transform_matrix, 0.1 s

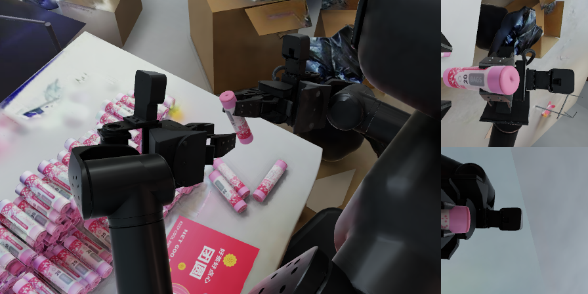R 347 -61 300, 29 85 43, 90 -10 -42, 18. L 338 -9 270, -25 -86 -44, -91 5 41, 49. Camera 45 333 954, 34 -40 -85, -76 -65 0
right matrix: 0.313 0.904 0.292 0.347 -0.512 -0.098 0.853 -0.061 0.800 -0.416 0.432 0.300; gripper: 0.018
left matrix: 0.332 -0.910 -0.249 0.338 -0.504 0.052 -0.862 -0.009 0.797 0.412 -0.441 0.270; gripper: 0.049

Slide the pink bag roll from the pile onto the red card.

right matrix: 0.312 0.904 0.292 0.348 -0.514 -0.098 0.852 -0.060 0.799 -0.416 0.434 0.302; gripper: 0.000
left matrix: 0.331 -0.910 -0.250 0.337 -0.504 0.054 -0.862 -0.012 0.798 0.411 -0.441 0.269; gripper: 0.048
